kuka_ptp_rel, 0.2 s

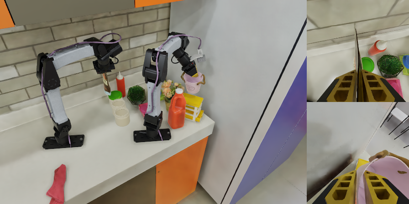R joints -33 91 93 -81 42 64, 194 -490 262, -25 -64 -73, -96 24 13, 11. L joints -53 93 96 -76 -34 -64, 276 11 261, 60 13 -79, 26 -96 4, 7. Camera -742 -157 848, 77 -8 -63, -10 -99 1

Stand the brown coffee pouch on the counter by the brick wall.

R: PTP_REL {A1 4.47, A2 -6.99, A3 -3.62, A4 3.05, A5 -2.54, A6 -10.12}
R: GRIP(0.0)
L: PTP_REL {A1 2.88, A2 -5.66, A3 -8.26, A4 3.88, A5 0.45, A6 2.16}
L: GRIP(0.0)
